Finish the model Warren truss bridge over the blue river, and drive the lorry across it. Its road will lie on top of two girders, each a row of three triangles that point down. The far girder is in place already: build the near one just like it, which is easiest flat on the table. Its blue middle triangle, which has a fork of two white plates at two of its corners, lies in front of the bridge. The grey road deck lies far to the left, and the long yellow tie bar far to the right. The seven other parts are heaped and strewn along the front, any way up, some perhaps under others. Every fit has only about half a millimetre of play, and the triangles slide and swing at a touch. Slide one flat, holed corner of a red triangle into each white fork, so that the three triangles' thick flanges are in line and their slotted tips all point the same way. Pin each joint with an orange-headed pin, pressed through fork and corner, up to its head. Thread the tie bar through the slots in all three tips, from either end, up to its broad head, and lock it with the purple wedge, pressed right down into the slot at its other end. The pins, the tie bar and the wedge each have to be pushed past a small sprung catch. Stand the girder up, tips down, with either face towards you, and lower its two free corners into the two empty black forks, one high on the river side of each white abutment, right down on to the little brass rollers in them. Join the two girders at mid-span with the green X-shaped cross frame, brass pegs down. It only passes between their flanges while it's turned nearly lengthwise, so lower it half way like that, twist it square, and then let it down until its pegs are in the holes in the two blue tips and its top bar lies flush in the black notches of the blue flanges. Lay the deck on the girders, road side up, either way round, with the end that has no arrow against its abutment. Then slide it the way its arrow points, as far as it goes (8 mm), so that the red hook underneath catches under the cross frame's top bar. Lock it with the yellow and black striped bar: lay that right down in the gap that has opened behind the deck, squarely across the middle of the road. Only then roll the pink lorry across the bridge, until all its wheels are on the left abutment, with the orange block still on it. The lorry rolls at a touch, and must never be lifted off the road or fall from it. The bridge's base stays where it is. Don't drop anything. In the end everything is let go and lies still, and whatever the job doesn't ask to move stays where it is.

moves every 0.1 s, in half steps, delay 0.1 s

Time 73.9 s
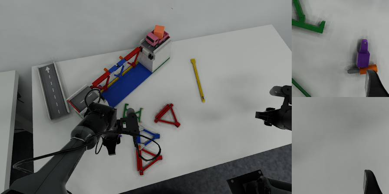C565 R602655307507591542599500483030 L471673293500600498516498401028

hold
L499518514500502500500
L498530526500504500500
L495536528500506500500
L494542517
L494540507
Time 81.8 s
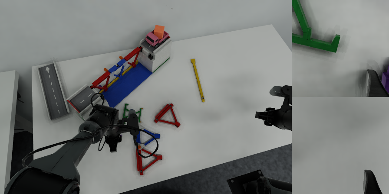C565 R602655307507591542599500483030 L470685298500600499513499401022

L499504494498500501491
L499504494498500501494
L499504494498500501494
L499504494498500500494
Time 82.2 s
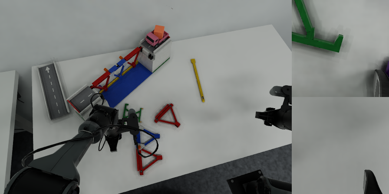C565 R602655307507591542599500483030 L470685298500600500514500401014

L499504494
L499504494
L499480494
L500456492
L505444472
L511434455498502501490
L514444450498488500490
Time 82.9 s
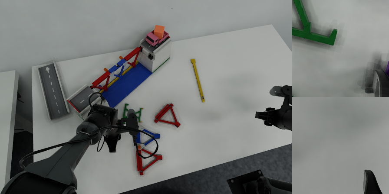C565 R602655307507591542599500483030 L470681296500600499514499401014

L516458450498474500490
L510472467500462500490
L509478482500456500490
L506482491500456500490
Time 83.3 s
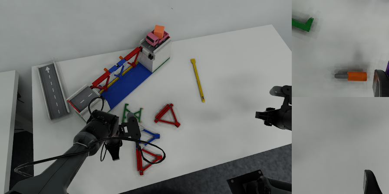C565 R602655307507591542599500483030 L472677289500600498529498404014

L505484495502456500490
L503486495502456500490
L503486495500454500490
L505484497502454500490
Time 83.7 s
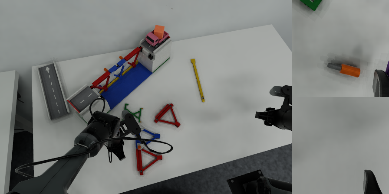C565 R602655307507591542599500483030 L472677288500600498553498415014

L506484499502456500490
L506486499502456500490
L505486497502456500490
L505486497502454500490
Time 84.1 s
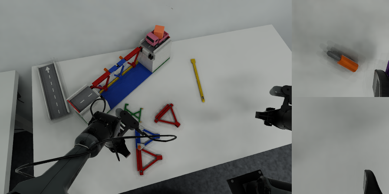C565 R602655307507591542599500483030 L472677287500600498574499433014

L505488497500454500490
L505488497500456500490
L507488498502456499490
L507490498500454500490
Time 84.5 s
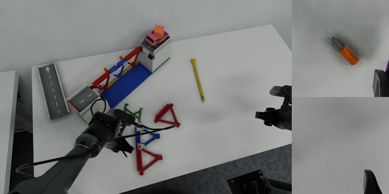C565 R602655307507591542599500483030 L472678286500600498589499454013

L507490496500454500490
L507490498500454500490
L507490498502454499490
L507492496500454498490
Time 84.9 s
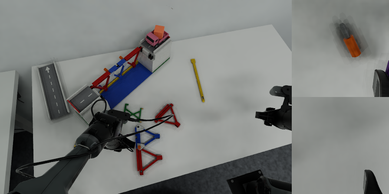C565 R602655307507591542599500483030 L472678285500600498599500483013

L507494496500454500490
L509492496502454499490
L511494497502454499490
L511494497502454499490
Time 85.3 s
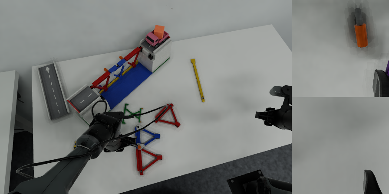C565 R602655307507591542599500483030 L473678284499600497600501506013

L511494499502454499490
L513496497502454499490
L514498495502454499490
L514508495502468499490
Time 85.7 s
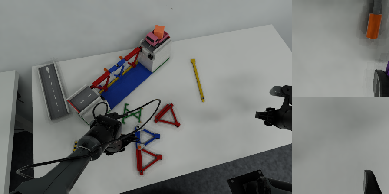C565 R602655307507591542599500483030 L473679283499600498595502532013

L511514499503484497490
L510514500503494497490
L510512502
L510510502
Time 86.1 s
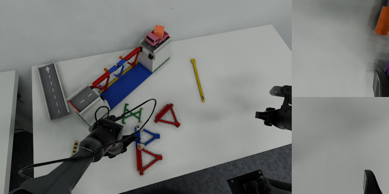C565 R602655307507591542599500483030 L474682282499600498591502542013

L510510502
L510508502
L509508504
L509502504
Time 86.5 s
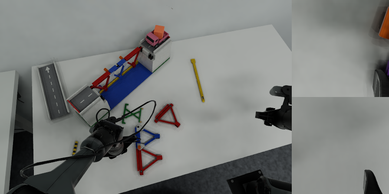C565 R602655307507591542599500483030 L474685281499600498591501542013

L509502504
L509502504
L509502504
L509502504
L509502504
L509502504
L509502504
L509502504
L509502504
L509502504
L509502504
L509502504
R480504505497486497507 L509502504
R461508509496470493507 L509502504
R448510512494458490500 L509502504
R445512513495454488500 L509502504
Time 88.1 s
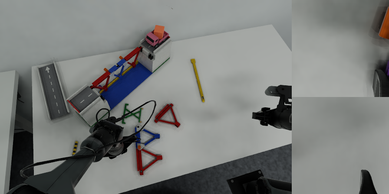C565 R598655308504591541600499492036 L474685281499600498591501542013

R447510516495452488500 L509502504
R446510518497452489500 L509502504
R446510520497452487500 L509502504
R444510517497452487500 L509500504
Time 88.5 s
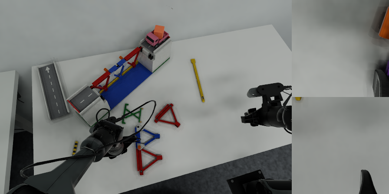C565 R588657310498592538598493521036 L474685281499600498591501542014

R444510517497452487500 L509500504
R446510518497452489500 L509502504
R446512518497450489500 L509502504
R444512517497450489500 L507500504
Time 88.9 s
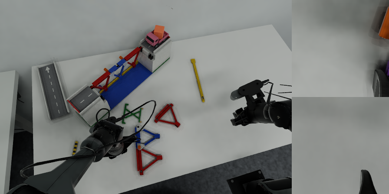C565 R580659312494593535590489543036 L474685281499600498591501542014

R442512517497452489500 L507500504
R442510517497452489500 L508502502
R443510515497452489500 L507502504
R443512513497452489500 L507500504
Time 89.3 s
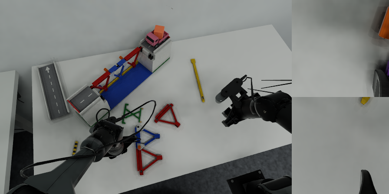C565 R571660314490595531575486565036 L474685281499600498591501542014

R444514511497452489500 L507500504
R444514511495452488500 L507502504
R444514511495450488500 L508502502
R444514509493452488500 L508500502
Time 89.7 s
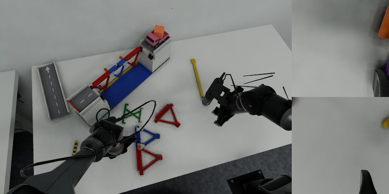C565 R560662318487596527551483584036 L474685282499600498591501543014

R445514505493452488500 L507500504
R446516503493452488500 L508502502
R446516503493452488500 L508502502
R446516503491452487500 L507500504
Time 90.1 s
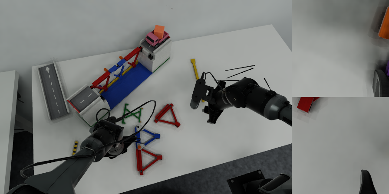C565 R552663320487597522529483594036 L474685282499600498590501543014

R446514503491452487500 L508502502
R446514501491452487500 L508502502
R446516501491452487500 L508500502
R446516501491454487500 L508500502
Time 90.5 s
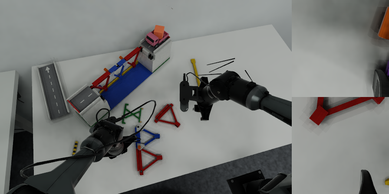C565 R543665322487598516503484599036 L474685282499600498590501543014

R446516501491454487500 L508502502
R447516499491452487500 L508502502
R447516499491452487500 L508502502
R449516500493452488500 L508502502
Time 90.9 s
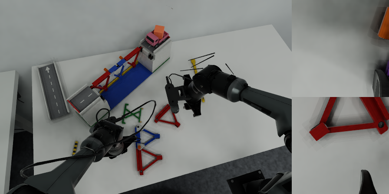C565 R534667325489599510477487596036 L474685282499600499590501543014

R449516500493452488500 L508500502
R449516500491452485500 L508500502
R452514501491454485500 L508502502
R459512498493460488500 L508502502
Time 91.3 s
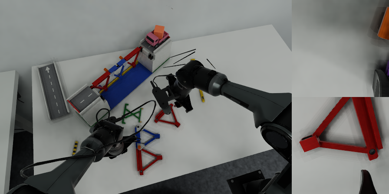C565 R524669327492600505452491587036 L474685282499600499590501543014

R470512497493466488500 L508502502
R483510494494478490500 L508500502
R487508493496482491500 L508500502
R489508493496482493500 L508502502
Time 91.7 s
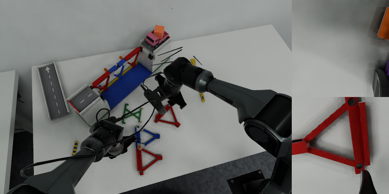C565 R519670328495600502439495579036 L474685282499600499591501543014

R487508495496482493500 L508502502
R487508495496482493500 L508500502
R487508493496482493500 L508500502
R487508493496482491500 L506502501
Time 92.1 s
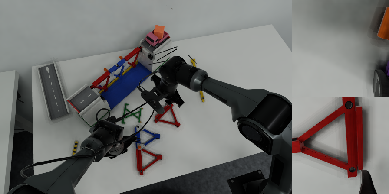C565 R516671328496600501432497573036 L474685282499600499591501542014

R492506492496486493500 L506502501
R498506491496492493500 L506500501
R502506490497494495500 L506500501
R502504490497496495500 L506502501
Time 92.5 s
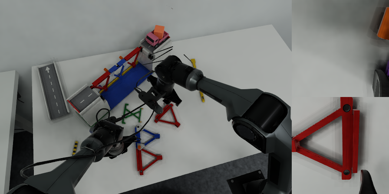C565 R514671329497600500429498570036 L474685282500600499591501543014

R502504490497496495500 L506502501
R502506490497496495500 L506500501
R502504492 L506500501
R503502497 L506502501
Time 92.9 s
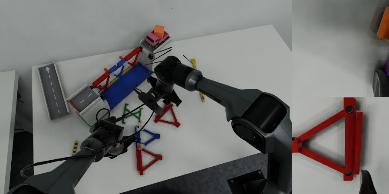C565 R515671328499600499428499569036 L474685282500600499590501543014

L506500501
L506500501
L506502501
L506500501
L506500501
L506500501
R508512477 L506500501
R514520460 L506502501
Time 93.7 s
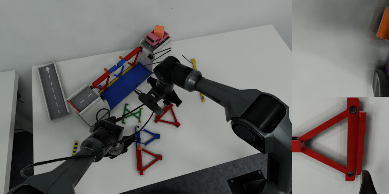C565 R515672327500600499427501568036 L474685282500600499590501543014

R512518462 L506502501
R504522476 L506500501
R499524485503502505500 L506500501
R500520492503504503500 L506500501
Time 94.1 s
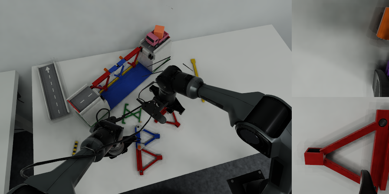C565 R518676321502600497426504567036 L474685282500600499590501543014

R499516496 L506502501
R496518499 L506502501
R498520501 L506500501
R498522501 L506500501
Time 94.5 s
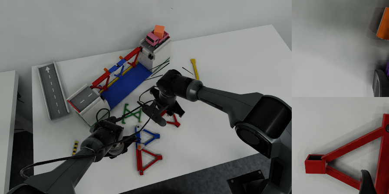C565 R518678320502600497426503568036 L474685282500600499590501543014

R498522501 L506502501
R498522501 L506502501
R497520503 L506500501
R495520503 L506500501
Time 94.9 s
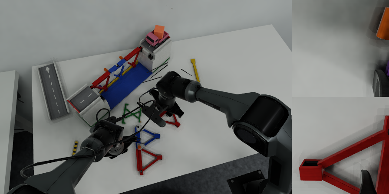C565 R518681320501600498426503568036 L474685282500600499590501543014

R497514503 L506500501
R497508503 L506502501
R497504503 L504500501
R497504503 L504500501
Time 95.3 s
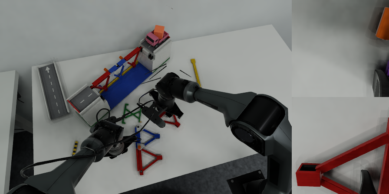C565 R518683320502600497426503568036 L474685282500600499591501542014

R497504503 L504500501
R497504503 L504500501
R498504501 L504500501
L504500501
L504500501
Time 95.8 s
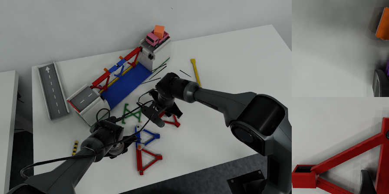C565 R517683321501600498427502568036 L474685282500600499591501543014

L504500501
L504500501
L504500501
L504500501
R500500500500500500472 L498500500
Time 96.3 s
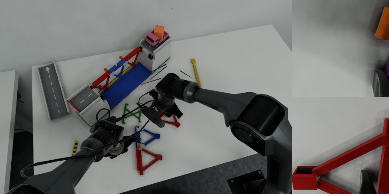C565 R517683321501600498427502569036 L474685282500600499590501543014

R500500500500500500472 L495498497498500501490
R500500500500500500486 L495498497498500501518
R500500500500500500491 L495500497500500502518
R500498500500500500492 L495500497498500501513
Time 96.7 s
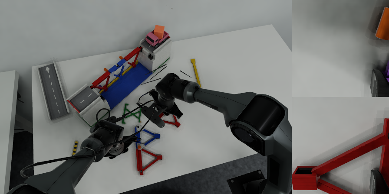C565 R517683321501600498427502569018 L474685282500600499590501543024

R500500500500500500492 L497500497
L497500497
L495500497
L497498497
R502470500 L495500497
R506440501 L495500497
R528438521 L497480497
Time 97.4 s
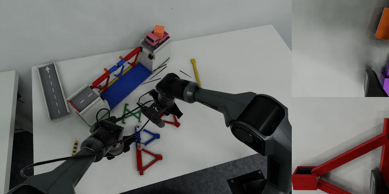C565 R517682321501600498427502569018 L474685282500600499590501543030

R547446543 L496462499
R559462552 L498450500
R567474556 L505434505504502499500
R566478558 L512424509508504500500
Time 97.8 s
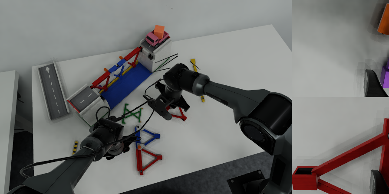C565 R525676327501600499428502569018 L474681281499600497590502543031

R568482558 L516422510508506500500
R546482540 L511440507506506499500
R546484540 L528458511512512501500
R553484546 L545468517518520502500
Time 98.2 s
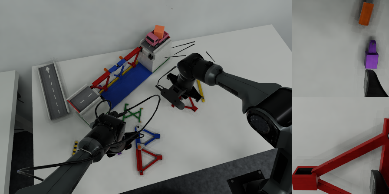C565 R535675335501600499427501569018 L477674282499600499592501540031

R561484552 L562470526522524503500
R548490539 L543474525520516503500
R549490537 L547476528520518503500
R552490540 L551480529520520503500
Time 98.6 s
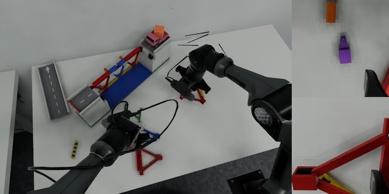C565 R543674342501600500427501569018 L485672284497600505595501530031

R553490542498498501490 L556480530522522501500
R549490537 L547480526520518501500
R528492521 L543478525518514500500
R511492507 L539478524516514500500
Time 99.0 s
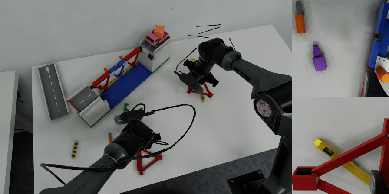C565 R551674349501600500427501568018 L493672287496599514598501518031

R502492500 L535478523516512500500
R502492500 L530480522515512499500
R502492500 L526480521513508499500
R502492500 L522480518513508499500
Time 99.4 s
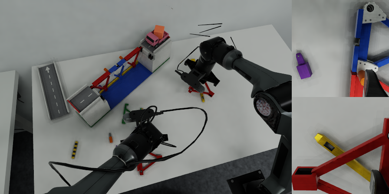C565 R551674349501600499427501568018 L497672288496598518599501513031

R502494500 L522480518513508499500
R502496500 L522480518513508499500
L522480518511508497500
L517480516509504496500
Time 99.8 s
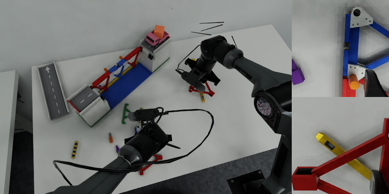C565 R551673349500600498427501568018 L501672290496598521600502508031

L511480513509502498507
L507480512509502498507
L505480512507502498500
L505480512507502498500
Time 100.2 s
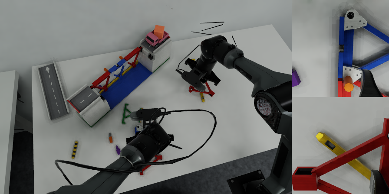C565 R551673349500600498427501568018 L501672290497597522600502508037

L505480512507502498500
L504482509507502498500
L502486507
L503488503
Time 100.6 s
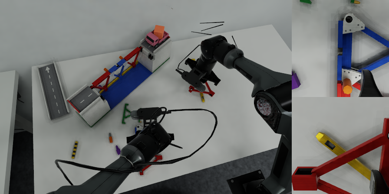C565 R551673349500600498427501568018 L502671291497597524600501507037

L501492502
L500496500
hold
hold
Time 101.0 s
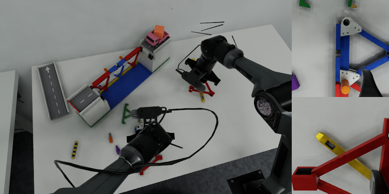C565 R551673349500600498427501568018 L502669291498597525600500506037

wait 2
L476516504
L456530510498498501500
L443540515
L443540515
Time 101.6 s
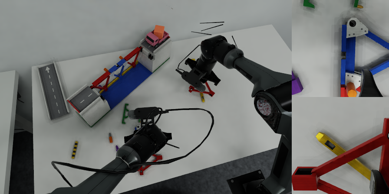C565 R551673349500600498427501568018 L498672293498597525600500508037

L458532510
L472532505
L481534503
L485532502
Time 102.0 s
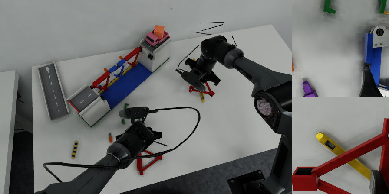C565 R551673349500600498427501568018 L493676294499597526600499508037

L489534501
L490534500
L492532498
L491532496
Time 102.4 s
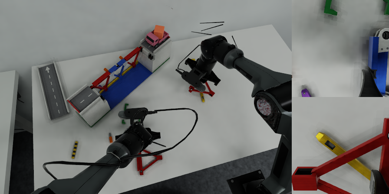C565 R551673349500600498427501568018 L492679295499597526600499507037

L491532496
L493532496
L492526498
L490520498
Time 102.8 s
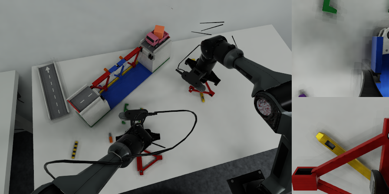C565 R551673349500600498427501568018 L492682295499597526600499506037

L491516496
L491516496
L491514496
L491514496
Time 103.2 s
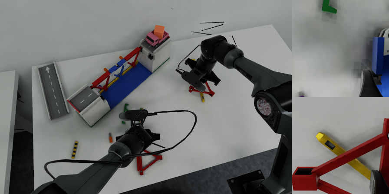C565 R551673349500600498427501568018 L492682295499597526600499506037

L493512496
L497508497
hold
hold
